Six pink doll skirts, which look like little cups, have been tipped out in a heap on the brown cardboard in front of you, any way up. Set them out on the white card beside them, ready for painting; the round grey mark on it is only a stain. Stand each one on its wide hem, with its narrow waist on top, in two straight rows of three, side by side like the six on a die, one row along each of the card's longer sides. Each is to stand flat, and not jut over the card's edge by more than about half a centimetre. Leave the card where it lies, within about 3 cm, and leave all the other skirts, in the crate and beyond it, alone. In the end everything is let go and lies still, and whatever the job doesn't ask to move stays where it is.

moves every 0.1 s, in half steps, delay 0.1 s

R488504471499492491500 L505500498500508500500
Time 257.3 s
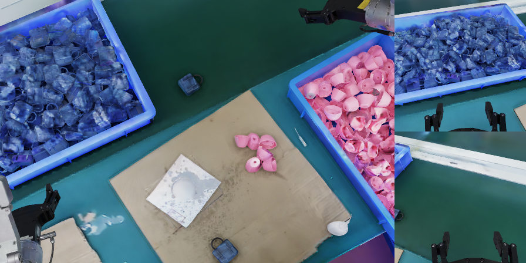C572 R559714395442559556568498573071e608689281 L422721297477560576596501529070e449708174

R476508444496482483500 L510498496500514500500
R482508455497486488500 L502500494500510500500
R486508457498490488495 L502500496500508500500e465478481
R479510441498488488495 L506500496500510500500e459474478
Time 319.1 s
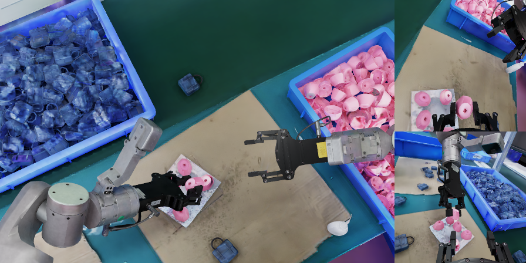C572 R523711311403524495488472595049e635640283 L498727301572562530563458435028e413675213

R520494504 L503528497509526525490
R520494504 L503530497509526525490
R523496503 L503526497510526524490
R522496505 L504520500510526524490
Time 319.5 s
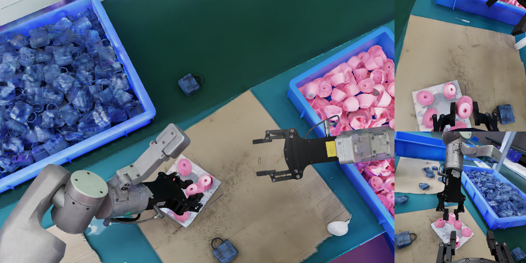C572 R527710311403524495488473595049e636639280 L498734300564573521556473422028e414671221

R514498504 L504510502505516515490
R514496504 L504508502505516515490
R514496502 L498512499507520520490
R511496505 L503506499505516515490
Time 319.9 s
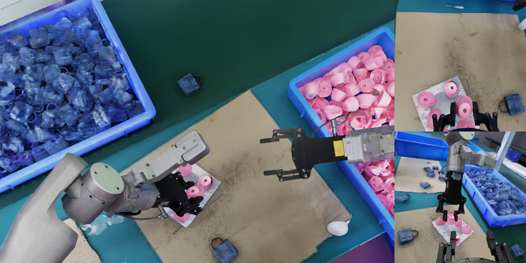C572 R530709311403524495488473595049e637639279 L498737300557581517548484414028e415668227

R509498504 L502506501506516516490
R512496503 L500512500508522523490
R514496504 L503510499509526525490
R516496504 L502508501509526525490
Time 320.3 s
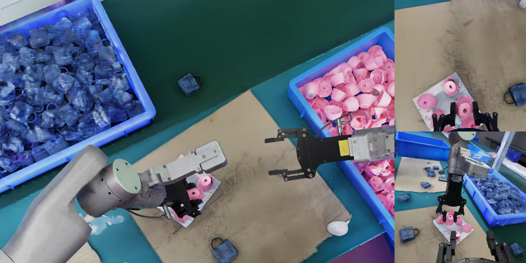C572 R532709311403524495488473595049e638638277 L498739300547587514537495407028e417664232

R509498504 L502504501505516515490
R505498504 L504500502500506504490
L499498502
hold
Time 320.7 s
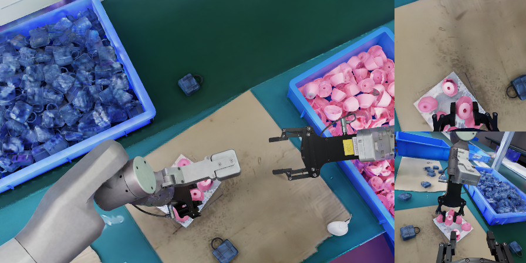C572 R533708311403524495488473595049e639638276 L498740300541591512528500404028e420661236

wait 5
L497518501
L497534501501500503490
L496542498
L501534498
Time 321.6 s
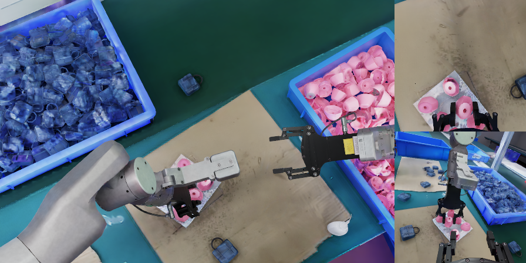C572 R533708311403524495489472595049e639638276 L498744300540591512528501404028e420662236

L498524499
L500518500
L500512500500500500514
L500508500500500500511
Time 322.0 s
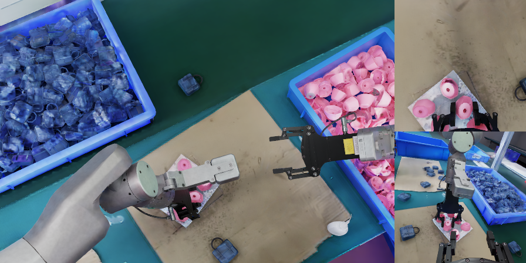C572 R533708311403524495489472595049e639638276 L498748300540591512528501404028e421664237

L498504499500500500507
hold
L498500499
L500496500
L500480500
L497464501
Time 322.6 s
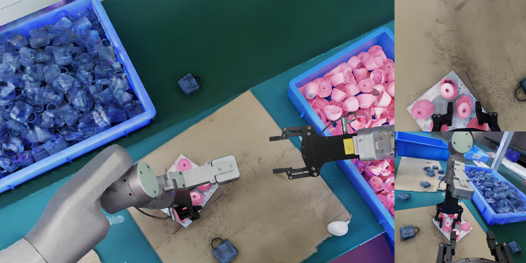C572 R533708311403524495489472595049e639638276 L498748300540591512528500404037e421663237

L497454503
L493454501
L490456498
L486456496
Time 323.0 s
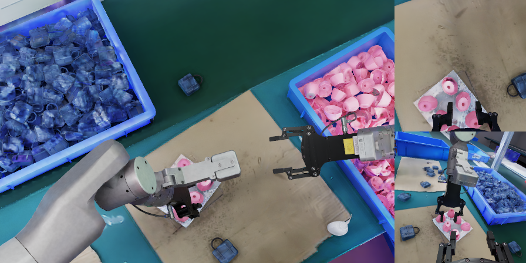C572 R533708311403524495489472595049e639638276 L497740299540591512528500404037e419660236

L483458495
L481458494
L481464494
L483468495
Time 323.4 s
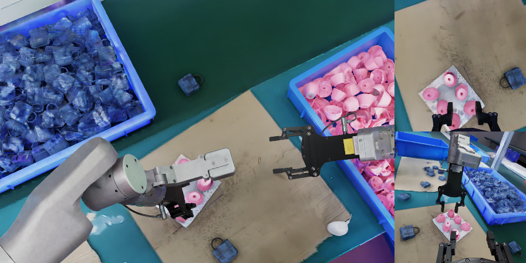C572 R533708311403524495489472595049e639638276 L494732298540591512528500404037e416656234

L483474493
L485476494
L490486498
L492488499
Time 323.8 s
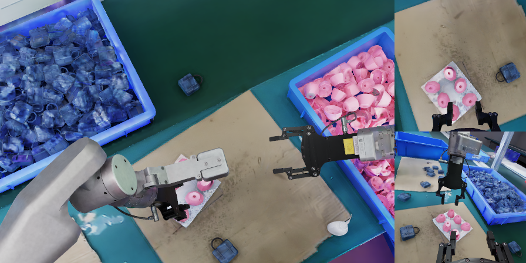C572 R533708311403524495489472595049e639638276 L492728297540591512528501404037e414653232

L491488496
L493490497
L494490498
L493490497
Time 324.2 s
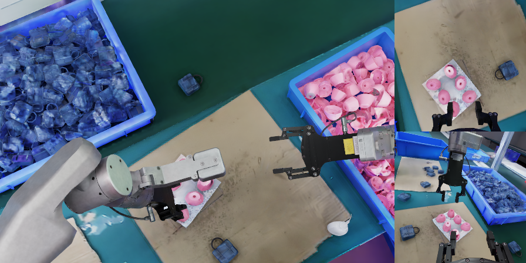C572 R533708311403524495489472595049e639638276 L490726296540591512528501404037e413651231

L490488498
L491488496
L494492498
L498496499
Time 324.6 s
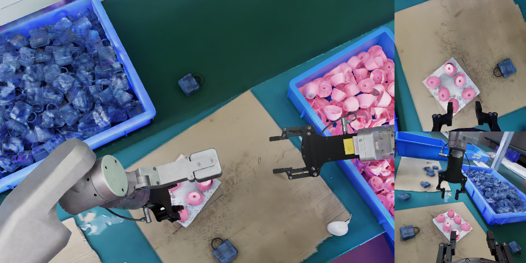C572 R533708311403524495489472595049e639638276 L489724295539591512528501404037e412651230

hold
hold
hold
hold
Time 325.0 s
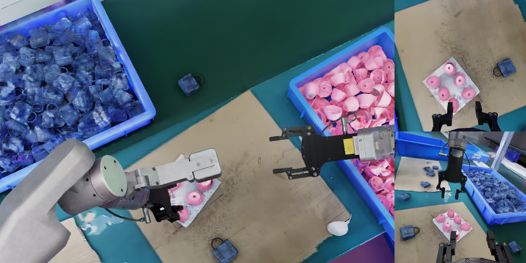C572 R533708311403524495489472595049e639638276 L489724295540591512528501404037e412650229

hold
hold
hold
hold
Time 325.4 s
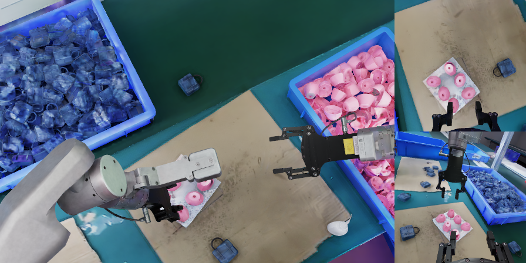C572 R533708311403524495489472595049e639638276 L489724295540591512528501404037e412650229

hold
hold
hold
hold
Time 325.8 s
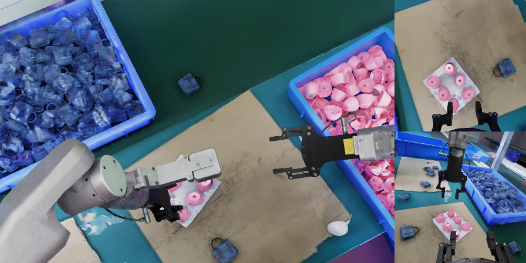C572 R533708311403524495489472595049e639638276 L489724295540591512528501404037e412650229

done
